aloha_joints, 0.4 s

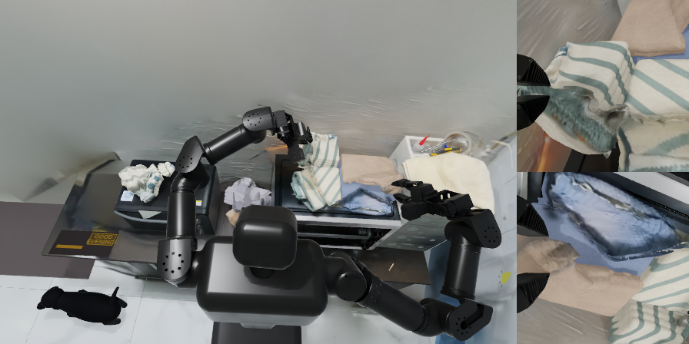R joints 47 -61 -72 -103 -2 -38 73, 356 -504 485, 61 29 -74, 67 31 67, 39. L joints -96 9 -79 -68 -17 -19 -60, 561 -171 505, 36 -53 -77, -4 81 -58, 9. Camera -170 19 1421, 52 1 -85, 4 -100 2
[-1.676, 0.151, -1.380, -1.190, -0.290, -0.323, -1.040, 0.10, 0.825, -1.068, -1.258, -1.794, -0.030, -0.656, 1.279, 0.41]

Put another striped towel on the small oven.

[-1.679, 0.153, -1.378, -1.193, -0.287, -0.322, -1.039, 0.00, 0.824, -1.071, -1.261, -1.793, -0.033, -0.655, 1.279, 0.00]
